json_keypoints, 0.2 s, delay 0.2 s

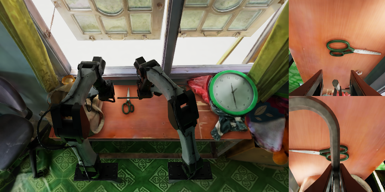R 362 9 109, -5 25 -97, -99 -16 1, 11. L 341 155 142, -2 -28 -96, 99 13 -5, 40. Camera -96 -20 894, 51 1 -86, -1 -100 -2
{"right": {"points": [368.3, -21.2, 224.6, 377.3, 11.7, 108.5, 346.8, 6.7, 108.8]}, "left": {"points": [342.7, 188.7, 256.6, 370.6, 158.4, 139.9, 311.2, 150.9, 143.1]}}

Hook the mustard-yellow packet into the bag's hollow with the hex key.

{"right": {"points": [372.2, -19.9, 226.6, 376.4, 13.4, 111.0, 356.6, 10.5, 111.2]}, "left": {"points": [336.7, 189.5, 271.1, 370.2, 158.0, 156.2, 310.9, 148.7, 157.1]}}
